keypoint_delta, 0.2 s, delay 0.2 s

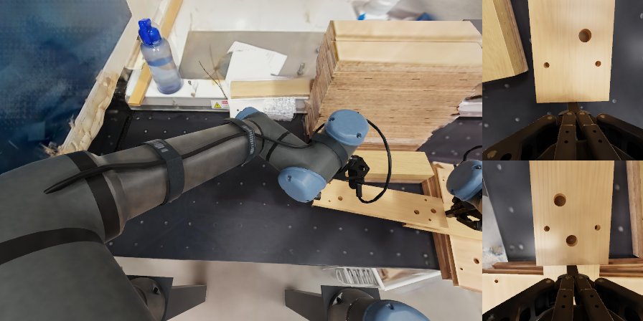R 591 635 171, -4 100 1, 21 0 98, 0. L 206 638 253, 4 100 -1, -21 0 -98, 0. Camera 742, -1 87 49, 100 1 0

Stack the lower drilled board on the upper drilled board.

R526501495499499506497499497 L531498493502501501502500501
